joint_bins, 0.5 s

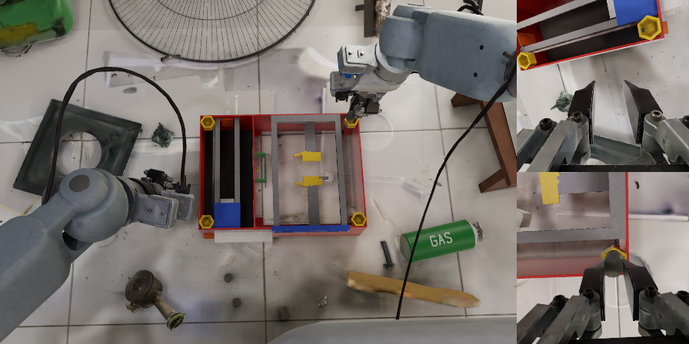R joints 20 76 -112 53 60 -12 -40, 553 -139 133, -1 14 -99, 100 0 -1, 17. L joints 55 -30 11 -113 26 22 51, 369 211 198, 30 -24 -92, -92 20 -34, 24. Camera 105 62 1183, 30 -1 -96, -2 -100 0

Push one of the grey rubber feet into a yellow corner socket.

120 130 128 117 126 132 127 0 128 128 128 128 128 128 128 60
